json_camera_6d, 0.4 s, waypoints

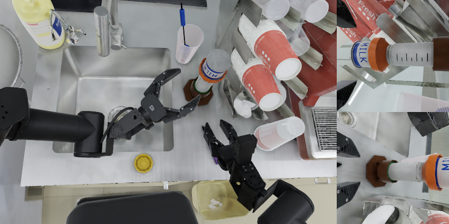R 153 42 839, -25 -63 73, 97 -18 18, 44. L 67 -86 748, 81 -58 6, -59 -79 16, 90. Camera 1165, 12 -29 -95
{"right": {"position": [0.153, 0.042, 0.839], "rotation": [-0.022, -0.754, -0.656, 0.967, -0.183, 0.179], "gripper": 0.044}, "left": {"position": [0.067, -0.086, 0.748], "rotation": [0.043, 0.169, 0.985, -0.586, -0.794, 0.162], "gripper": 0.090}}

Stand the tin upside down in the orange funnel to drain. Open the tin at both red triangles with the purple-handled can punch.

{"right": {"position": [0.153, 0.042, 0.838], "rotation": [-0.022, -0.753, -0.658, 0.966, -0.185, 0.180], "gripper": 0.046}, "left": {"position": [0.064, -0.085, 0.749], "rotation": [0.044, 0.174, 0.984, -0.587, -0.792, 0.166], "gripper": 0.090}}
